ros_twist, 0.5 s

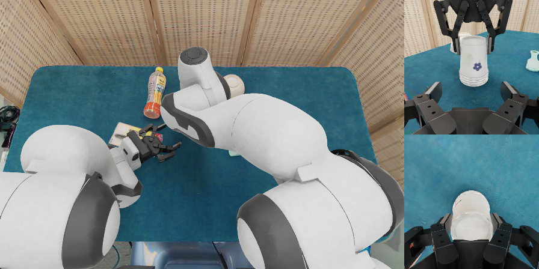R 614 3 82, -2 -1 -100, -77 -63 2, 59. L 546 93 61, 61 -74 -29, -77 -64 0, 85. Camera 220 -22 889, 37 0 -93, 2 -100 0

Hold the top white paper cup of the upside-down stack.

right_twist: {linear: {x: -0.001, y: -0.002, z: 0.069}, angular: {x: -0.01, y: 0.02, z: 0.00}}
right_gripper: {position: 0.059}
left_twist: {linear: {x: 0.021, y: -0.029, z: -0.028}, angular: {x: 0.00, y: 0.00, z: 0.00}}
left_gripper: {position: 0.085}
